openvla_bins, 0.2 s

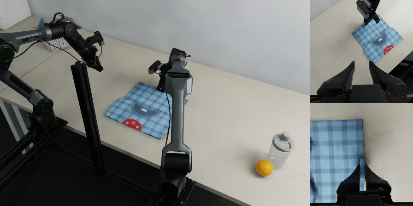R 39 -68 1464, -26 61 75, 52 -56 64, 12. L -237 -159 1283, 43 54 73, 39 62 -68, 39. Camera 955, 0 -74 -67

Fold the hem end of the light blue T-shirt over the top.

128 128 128 127 128 128 9 128 128 128 128 128 128 102
